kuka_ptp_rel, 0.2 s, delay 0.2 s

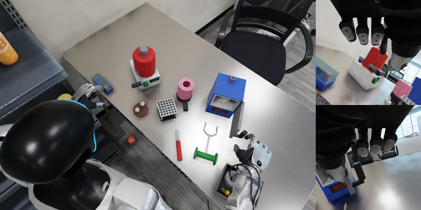R joints 20 -65 -21 10 5 -13 -4, 258 -396 131, 56 50 -66, -78 58 -22, 34, tips 10 -79 139, 11 -129 136, 15 -88 86, 26 -92 78, 38 -100 70. L joints -8 79 -24 -40 -6 18 39, 287 101 139, 32 -79 -52, 92 12 38, 31, tips 5 82 131, 5 129 131, 11 95 81, 26 99 78, 41 102 69. Camera 1 -184 781, 43 13 -89, 28 -96 0

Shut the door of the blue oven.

R: PTP_REL {A1 -5.16, A2 0.89, A3 2.57, A4 6.42, A5 0.79, A6 -2.06, A7 3.12}
R: GRIP(32.1)
L: GRIP(33.4)
